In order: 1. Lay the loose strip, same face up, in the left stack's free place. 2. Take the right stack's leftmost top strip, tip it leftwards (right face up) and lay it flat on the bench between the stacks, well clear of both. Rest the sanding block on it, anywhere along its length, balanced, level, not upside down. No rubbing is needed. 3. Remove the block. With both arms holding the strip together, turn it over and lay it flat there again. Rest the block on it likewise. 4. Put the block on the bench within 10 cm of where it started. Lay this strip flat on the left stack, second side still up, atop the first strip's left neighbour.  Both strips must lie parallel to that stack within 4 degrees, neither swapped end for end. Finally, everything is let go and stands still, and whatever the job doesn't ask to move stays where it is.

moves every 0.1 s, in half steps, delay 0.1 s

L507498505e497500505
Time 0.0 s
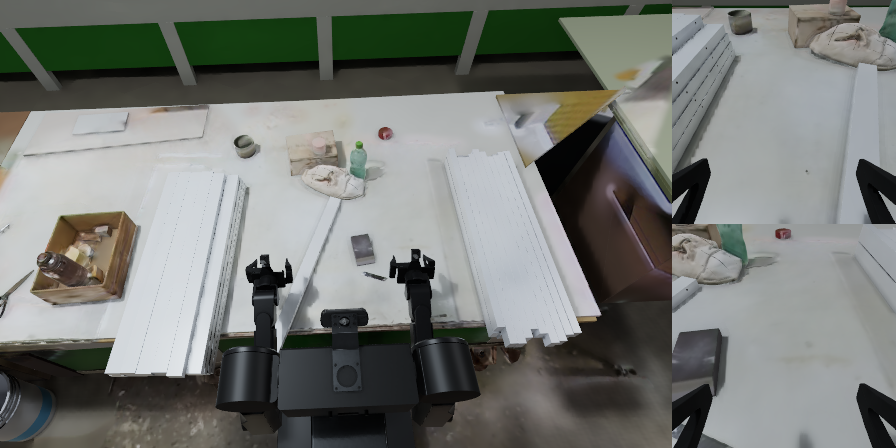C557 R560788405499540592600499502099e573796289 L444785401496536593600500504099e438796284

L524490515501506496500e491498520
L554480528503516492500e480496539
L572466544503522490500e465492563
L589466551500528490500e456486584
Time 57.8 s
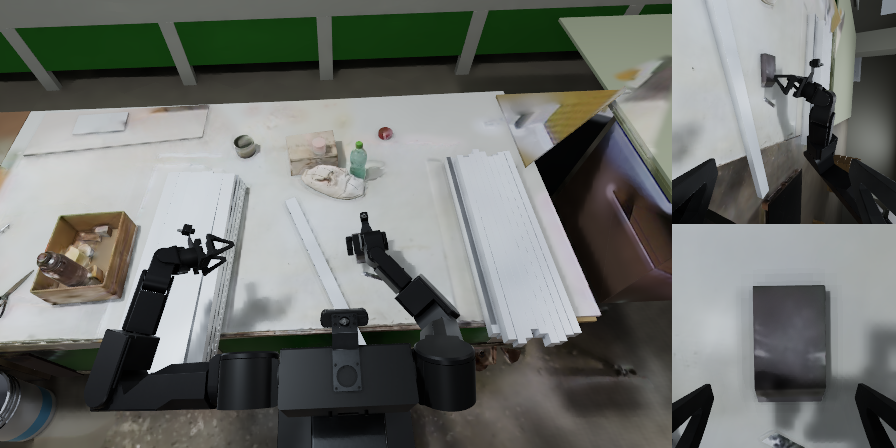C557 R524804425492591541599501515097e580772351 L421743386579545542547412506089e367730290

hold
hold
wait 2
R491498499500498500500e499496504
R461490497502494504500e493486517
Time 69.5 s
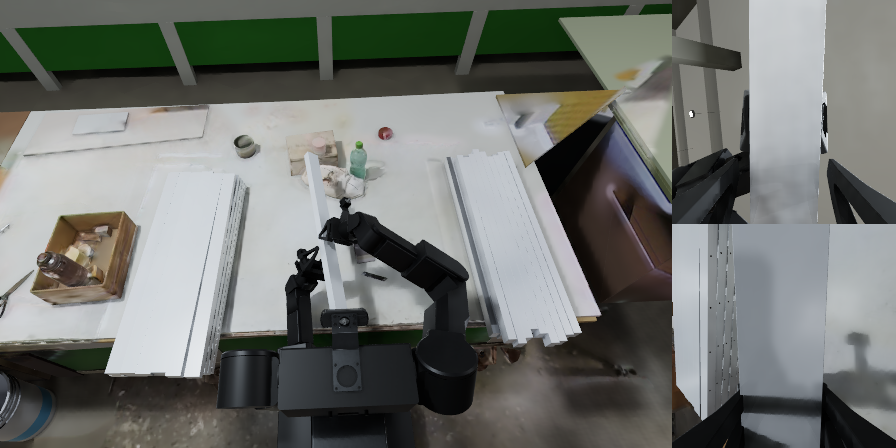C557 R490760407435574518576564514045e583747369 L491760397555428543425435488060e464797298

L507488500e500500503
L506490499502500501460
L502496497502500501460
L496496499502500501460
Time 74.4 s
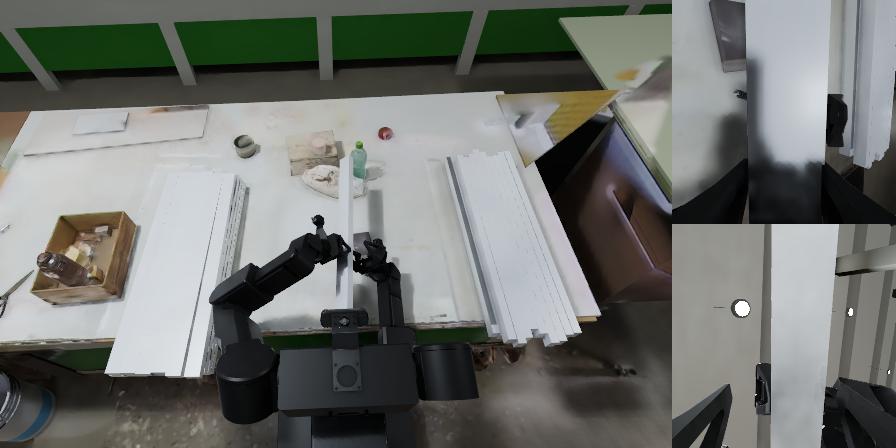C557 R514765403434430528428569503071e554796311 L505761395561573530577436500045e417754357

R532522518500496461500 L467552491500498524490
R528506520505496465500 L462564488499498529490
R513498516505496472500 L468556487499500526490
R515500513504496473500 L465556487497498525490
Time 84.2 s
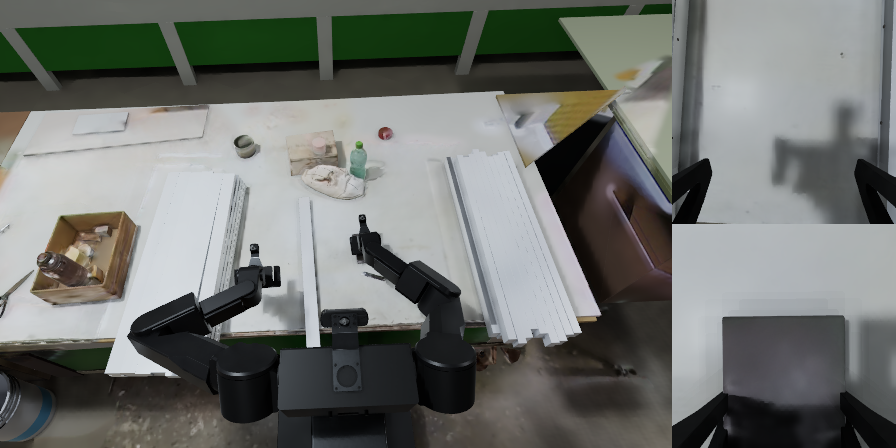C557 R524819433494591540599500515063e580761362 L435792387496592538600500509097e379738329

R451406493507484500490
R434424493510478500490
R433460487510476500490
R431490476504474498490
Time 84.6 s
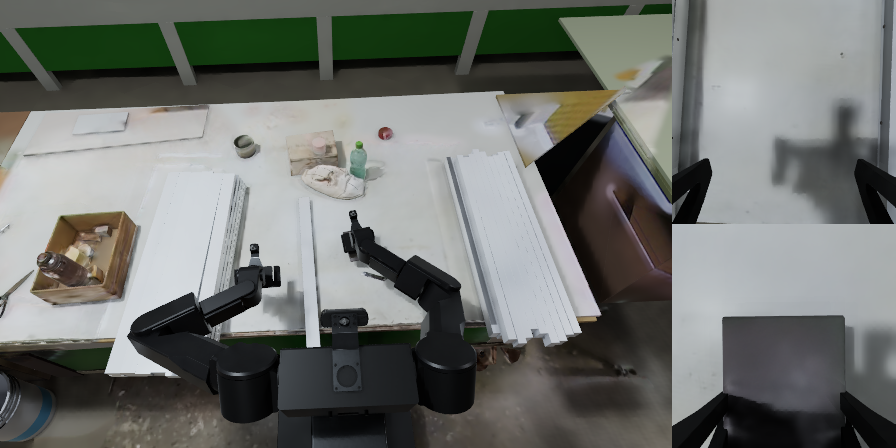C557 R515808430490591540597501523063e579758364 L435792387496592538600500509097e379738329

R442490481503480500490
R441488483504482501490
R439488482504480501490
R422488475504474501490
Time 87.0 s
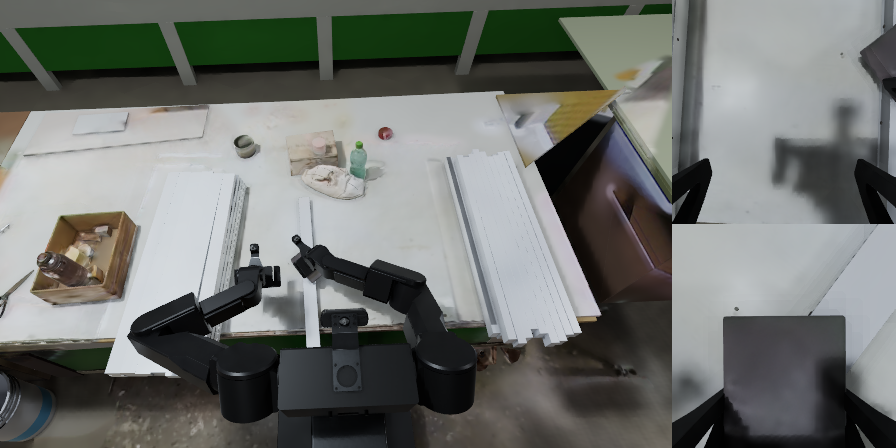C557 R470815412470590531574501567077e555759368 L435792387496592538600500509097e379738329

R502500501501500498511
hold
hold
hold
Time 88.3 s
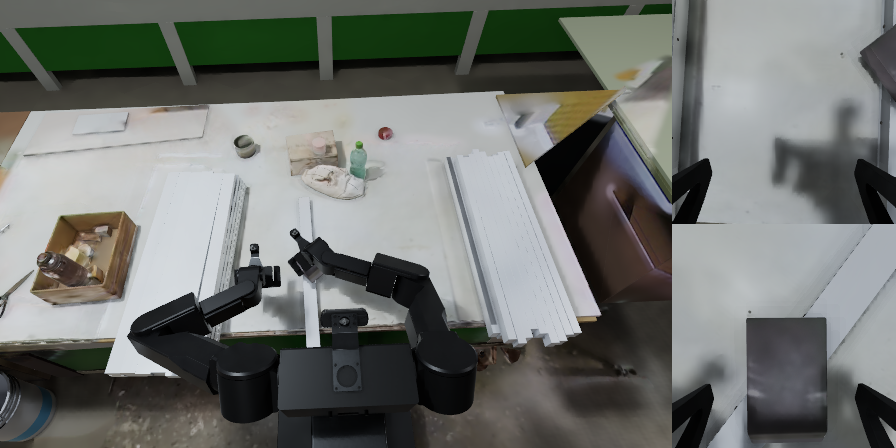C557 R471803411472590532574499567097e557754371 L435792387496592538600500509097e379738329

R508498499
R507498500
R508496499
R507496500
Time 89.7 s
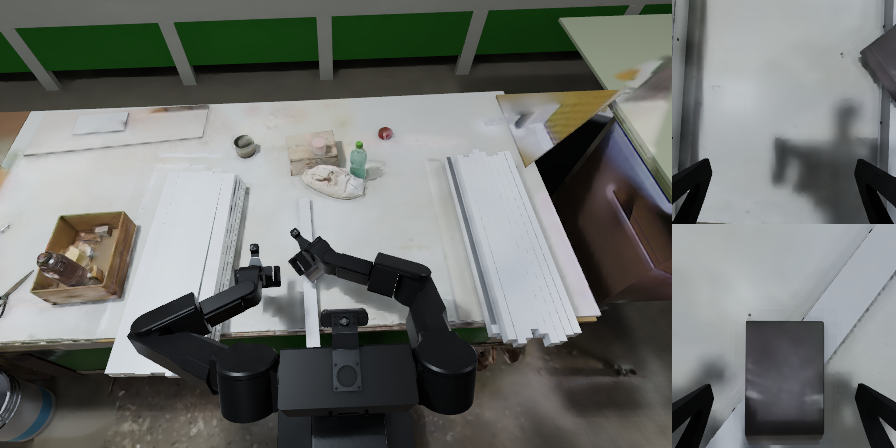C557 R471802411470589533573499568097e558753371 L435792387496592538600500509097e379738329

R502576494493502495495
R499554492495502497500
R496528495497502498494
R497520493496502499494
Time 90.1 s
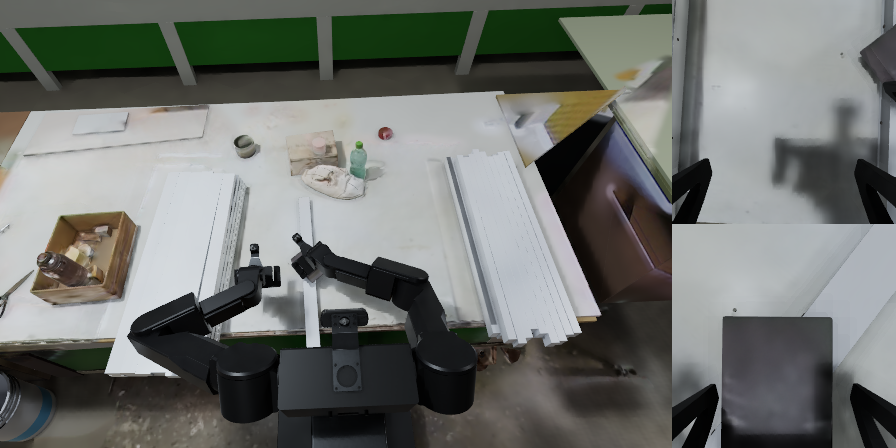C557 R471812413471590533573499568089e556756369 L435792387496592538600500509097e379738329

R496518492
R497516493
R499516492
R499516492
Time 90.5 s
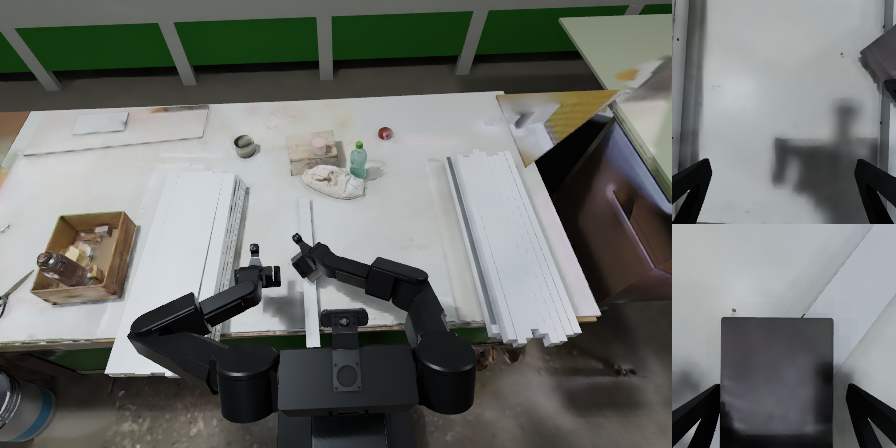C557 R471813413470590533573499568084e556757369 L435792387496592538600500509097e379738329

R497512493498502499495
R498506499498502499495
hold
hold
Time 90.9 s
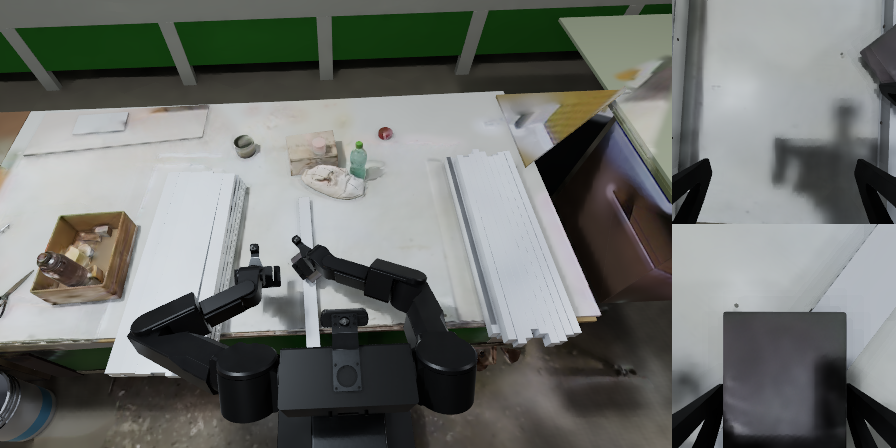C557 R471815411471590531573500568080e555757369 L435792387496592538600500509097e379738329

hold
hold
R500500500500500500495
R500500500500500500495
hold
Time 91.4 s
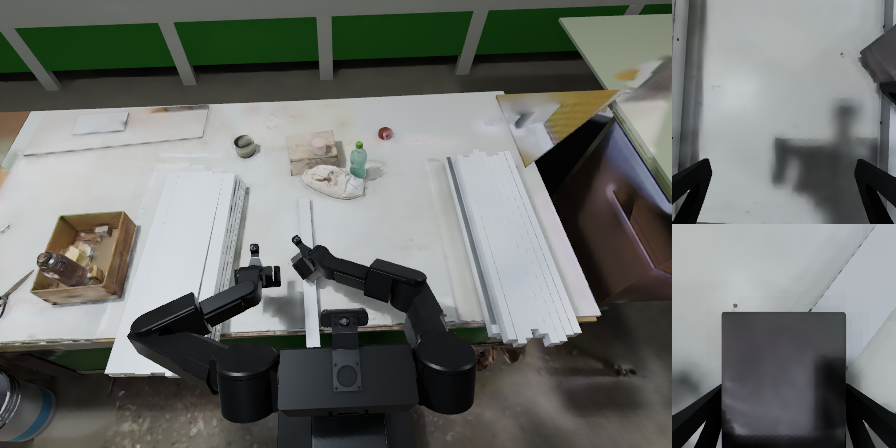C557 R471815412471590531573500568077e555757369 L435792387496592538600500509097e379738329

hold
hold
hold
R500500500500500500460
R500500500500500500460
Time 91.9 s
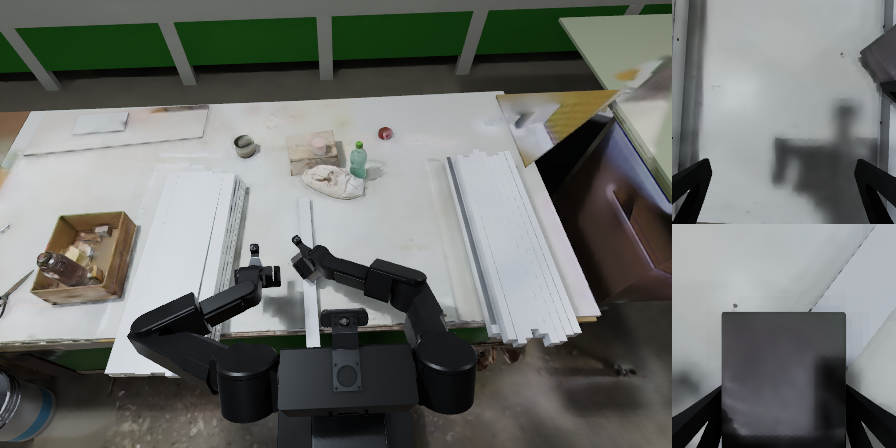C557 R471815412471590531573500568069e555757369 L435792387496592538600500509097e379738329

R500500500500500500460
R500500500500500500460
R500500500500500500460
hold
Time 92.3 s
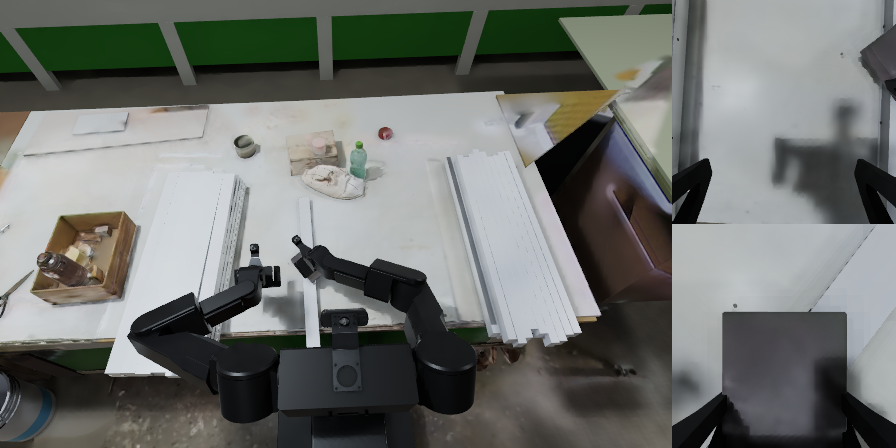C557 R471815412471590531573500568063e555757369 L435792387496592538600500509097e379738329

hold
R508480503
R515462506
R539456518502508501490
R560452533505516503490
R565458536506518502490
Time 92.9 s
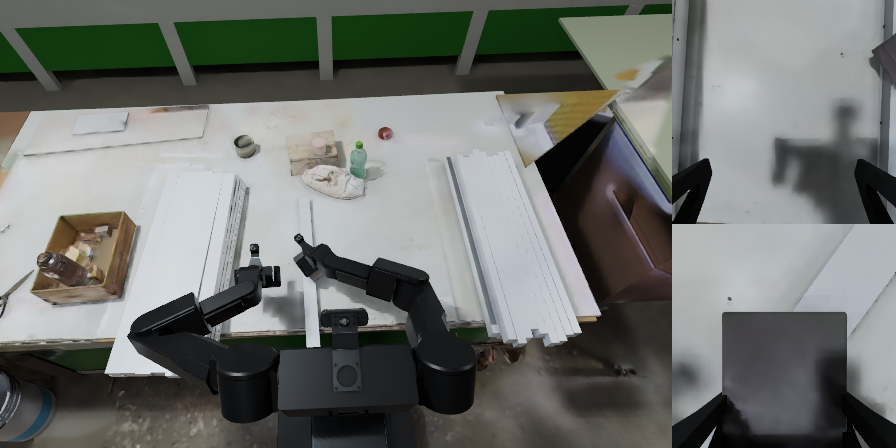C557 R475812412474591531576500564063e558757369 L435792387496592538600500509097e379738329

R565468533504518501490
R560474530503518502490
R569478534505520503490
R550484523503514502490
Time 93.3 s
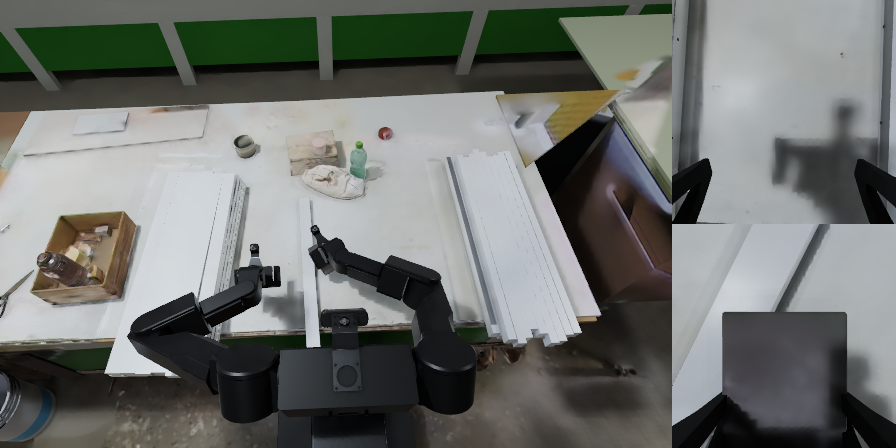C557 R486810417478591534584500554063e565756369 L435792387496592538600500509097e379738329

R549486520503514502490e534488500 L512504501
R555486522503516502490 L523508502
R572488526502520501490 L536512501
R554488524503514500490 L536510501
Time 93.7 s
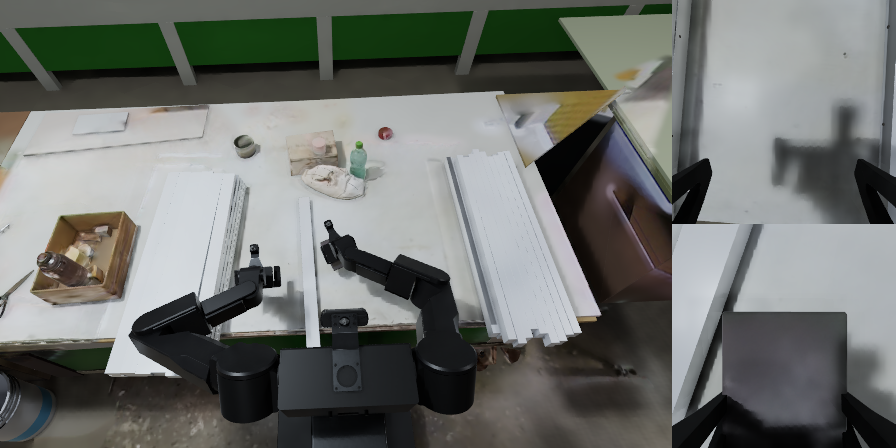C557 R499809422483591538591499541063e572755368 L436793386495593538599501511097e380738330

R547486521502512501490 L544510507
R556486525500518503490 L557514509
R574488530500524503490 L580522508
R560490523502516501490 L554518506
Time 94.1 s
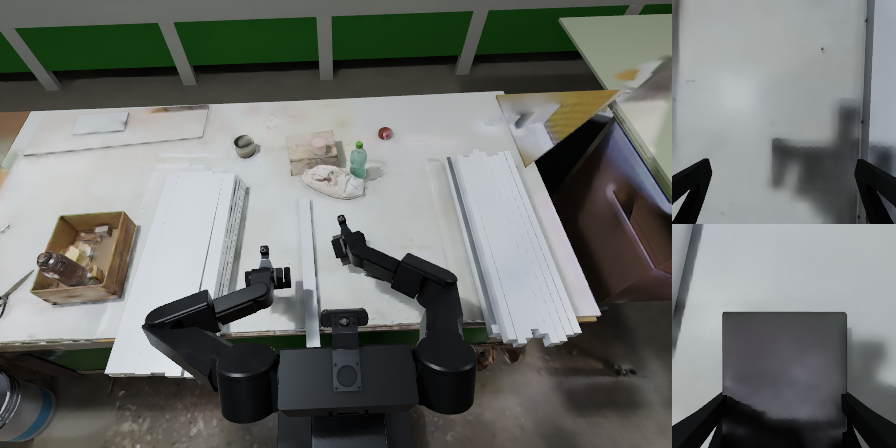C557 R509808427488591540595499530063e577755367 L445795386496592538599500510097e386742336

R547506516502512501490 L546516508
R549522517500514503490 L554520511
R565532519497518500490 L582524512
R560526515497516498490 L559516507
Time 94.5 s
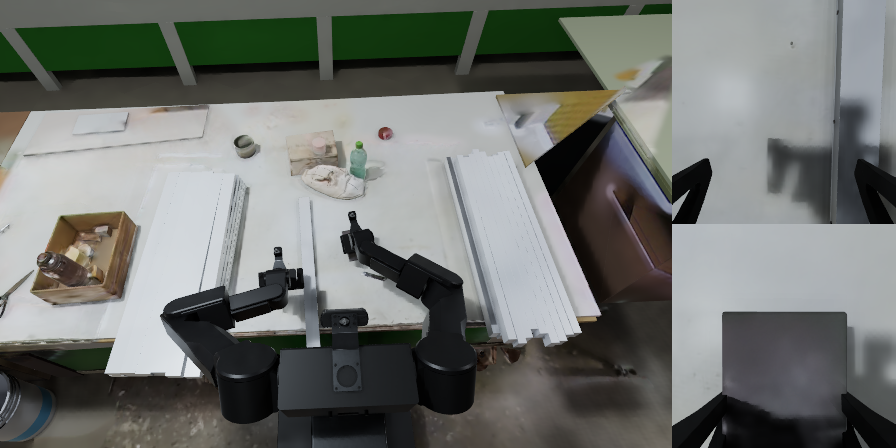C557 R516809430490590543598501522063e580755366 L456799387497593538599500510097e394747343

R537530509500508497490 L545514510e546526525
R515538506 L551520511e556530528
R516546499 L571528504
R511538498 L563526498
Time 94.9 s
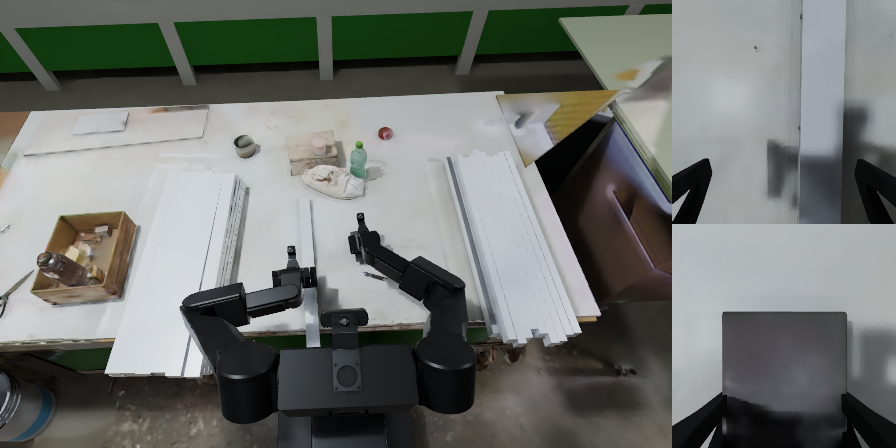C557 R523816432494590543598499517063e582757364 L466801389497592539600499510097e403751349

R500522500 L538518505
R496508502 L521514505
L515508503
R500500500499502502536 L506504502
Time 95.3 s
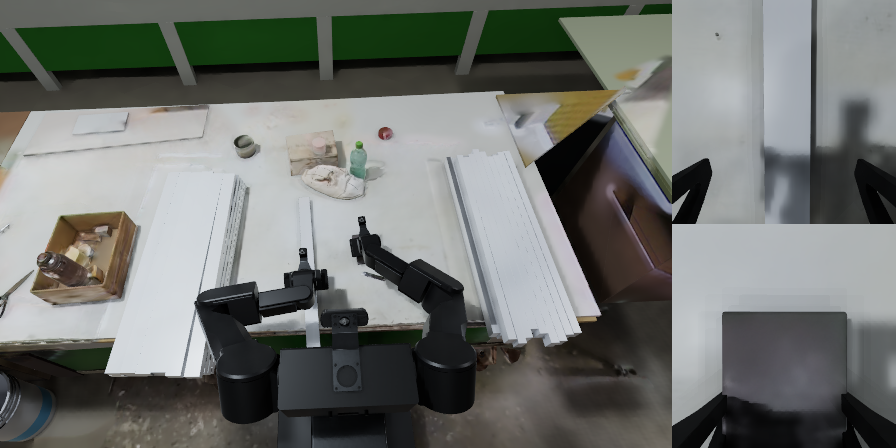C557 R524820432494590543599498517063e581759363 L473804389497593538600499509097e410754353

R497498500499502502536 L503504502
R497498500499500502531 L503504502
R497498500499500502511 L503504502
L504502501
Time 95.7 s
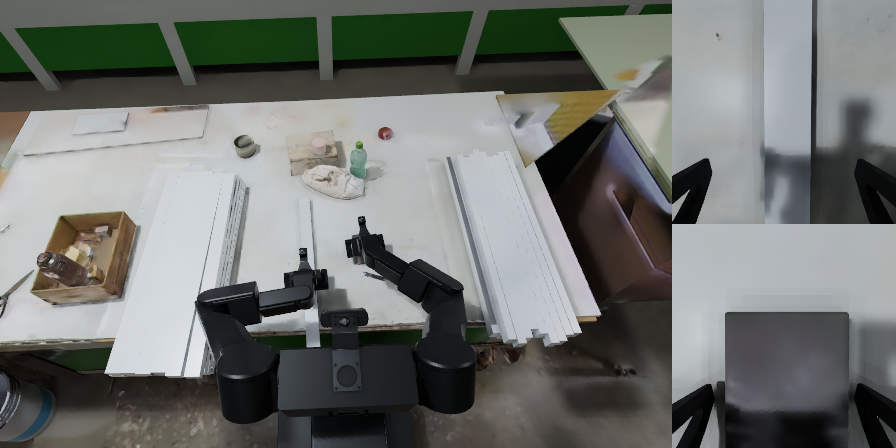C557 R524820432494590542599499516097e581759363 L473804389497593538600500509097e411754353

L506502499
hold
hold
R500480500
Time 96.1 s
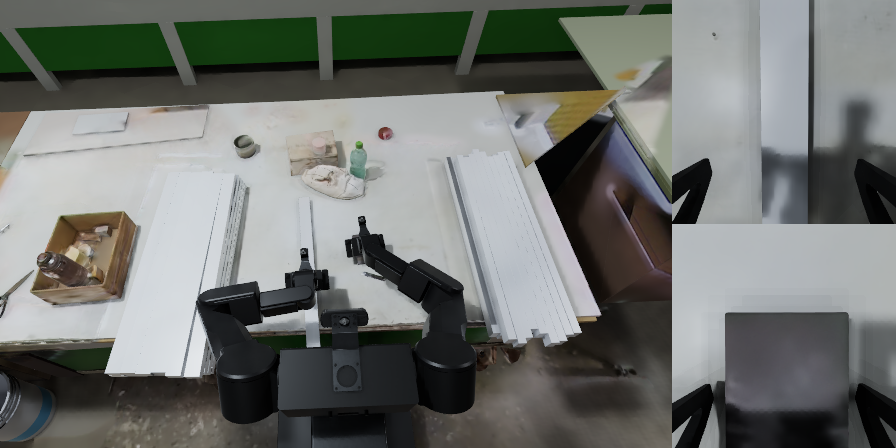C557 R524820432494590542599499516097e581759363 L474804389497593538600500509097e411755353

R501462498
R500438490
R499414484506496502500
R505422486509494501500
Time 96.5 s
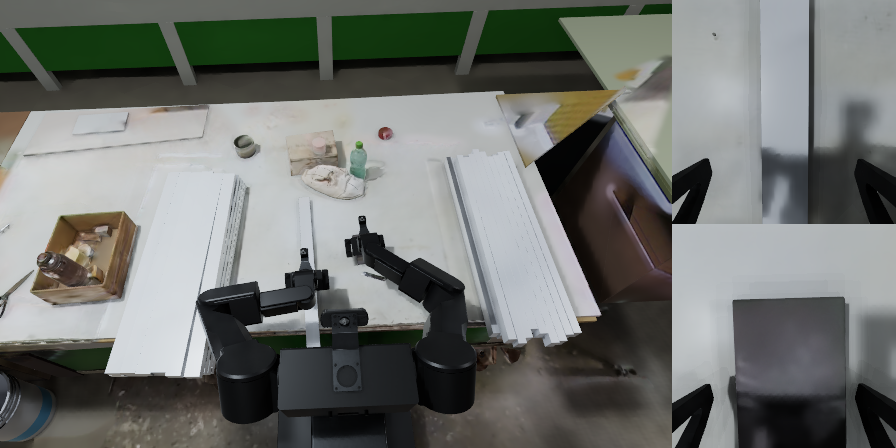C557 R524815429494592538599501514097e583758363 L474804389497593538600500509097e411755353

R504436483510494500500
R502448477506494499500
R499452480506494499500
R503454490507496497500
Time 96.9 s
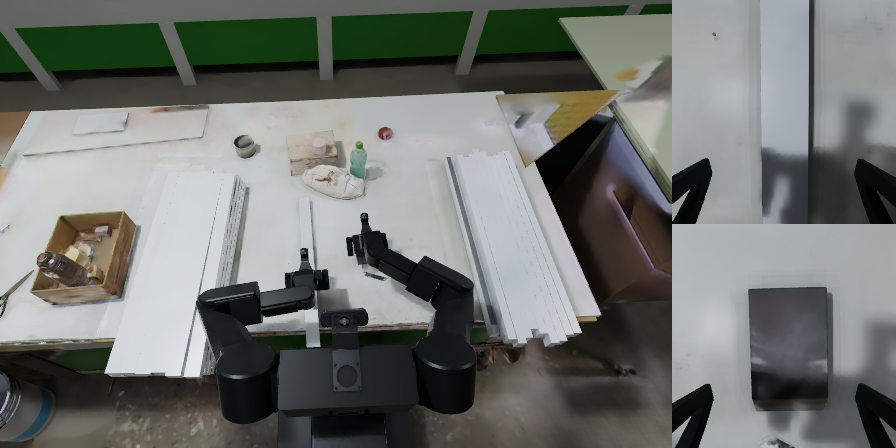C557 R524806425493592539599502514097e588755363 L474804389497593538600500509097e411755353

R504462491507496497500
R505472493507496497500
R506476495504496498500
R506476495504496498500
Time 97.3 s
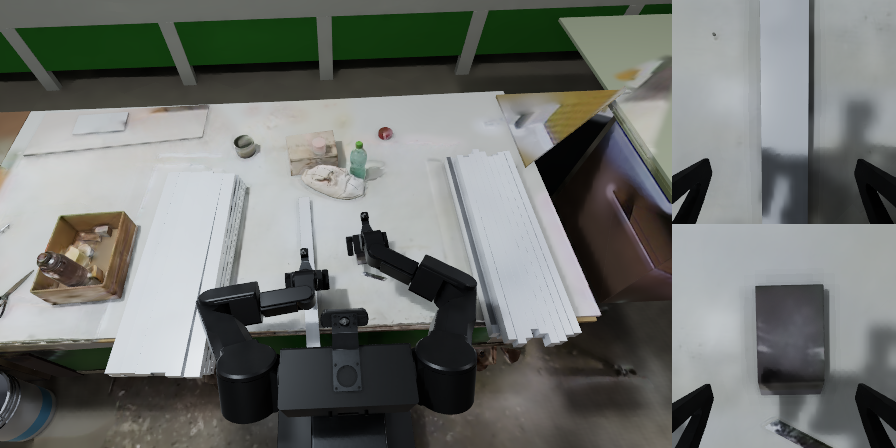C557 R524801423493591540599501515097e589753364 L474804389497593538600500509097e411755353

R508472496507496497500
R508472496507496497500
R506474495506498499500
R504480498506498499500 Le502508494
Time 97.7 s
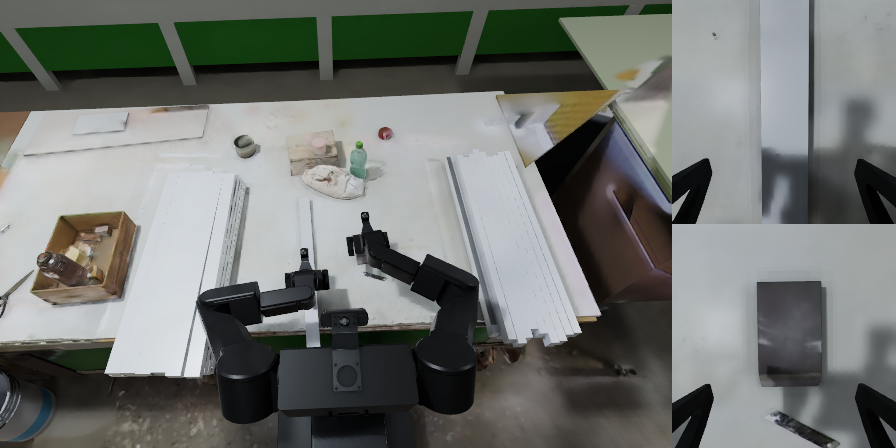C557 R525799422493591540599501515097e590752364 L474804389497593538600500509097e411755353

R504484501505496496500e510480507 Le502508494
R506486502505498496500e510482507 L501504496
R506486502
R506490499
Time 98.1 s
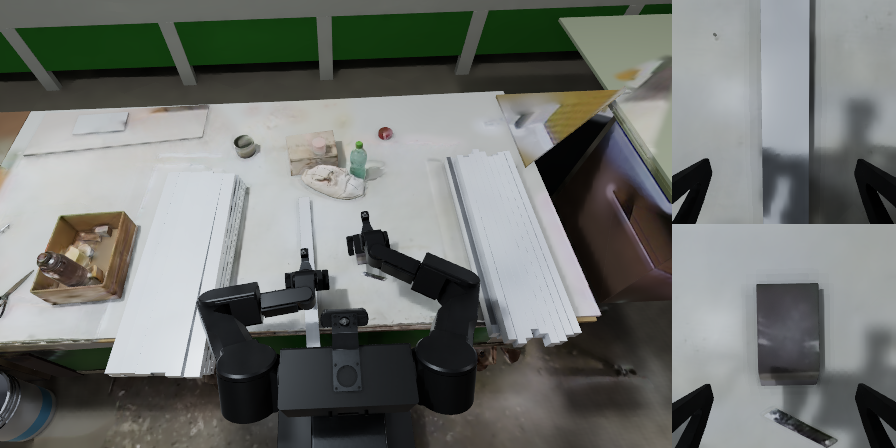C557 R525798421494591541599500515097e591750364 L474804389496592538600500509097e411755353

R507492497
R504494498
R500496500
R499496502
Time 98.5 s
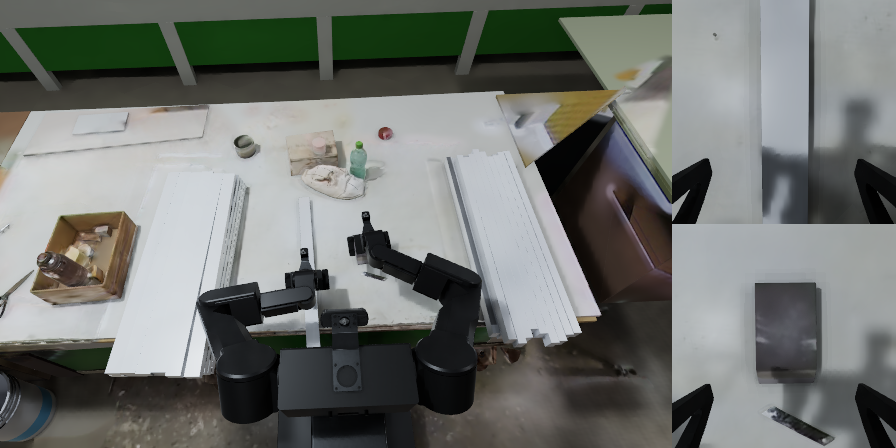C557 R525797421494591541599500516097e592750364 L474804389497593538600500509097e411755353

R500496503
hold
hold
hold
